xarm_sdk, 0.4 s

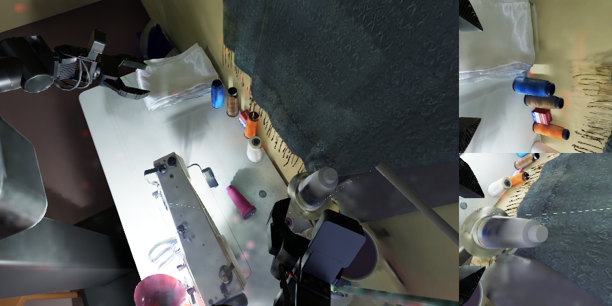R 425 -270 354, 61 46 -64, 60 -80 0, 85. L 275 339 152, 80 -21 -57, -27 -96 -3, 103. Camera 243 -290 862, 19 36 -92, 89 -46 0
right.set_servo_cartesian([425.1, -270.4, 354.4, 179.7, -50.0, 37.4])
right.set_gripper_position(698)
left.set_servo_cartesian([275.5, 338.8, 151.9, -177.4, -55.3, -17.7])
left.set_gripper_position(850)

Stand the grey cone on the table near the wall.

right.set_servo_cartesian([433.1, -264.7, 351.1, 180.3, -48.1, 36.9])
right.set_gripper_position(693)
